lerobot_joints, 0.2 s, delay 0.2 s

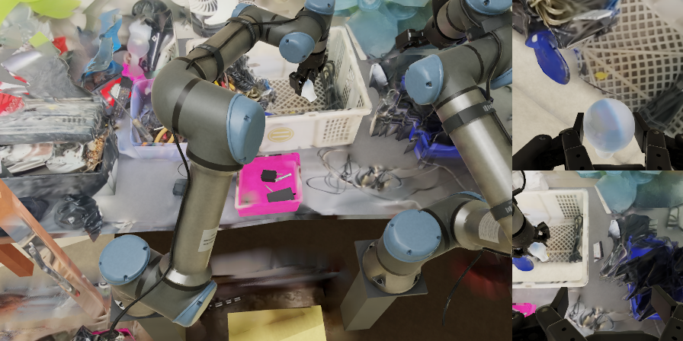R joints -71 -53 -111 -77 81 15, 375 -385 444, 50 0 -87, 1 -100 0, 88. L joints -123 -125 -71 -75 92 -73, 534 -164 154, 0 4 -100, 63 -78 -3, 53. Camera -403 75 1211, 53 -5 -85, -9 -100 0
{"right_j1.pos": -71.2, "right_j2.pos": -53.4, "right_j3.pos": -111.0, "right_j4.pos": -76.8, "right_j5.pos": 81.1, "right_j6.pos": 15.0, "right_grip.pos": 100, "left_j1.pos": -122.7, "left_j2.pos": -125.1, "left_j3.pos": -70.7, "left_j4.pos": -75.4, "left_j5.pos": 91.9, "left_j6.pos": -72.6, "left_grip.pos": 61}

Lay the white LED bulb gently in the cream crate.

{"right_j1.pos": -71.2, "right_j2.pos": -53.4, "right_j3.pos": -111.0, "right_j4.pos": -76.8, "right_j5.pos": 81.1, "right_j6.pos": 15.0, "right_grip.pos": 100, "left_j1.pos": -121.9, "left_j2.pos": -137.4, "left_j3.pos": -65.8, "left_j4.pos": -67.1, "left_j5.pos": 90.1, "left_j6.pos": -79.1, "left_grip.pos": 15}
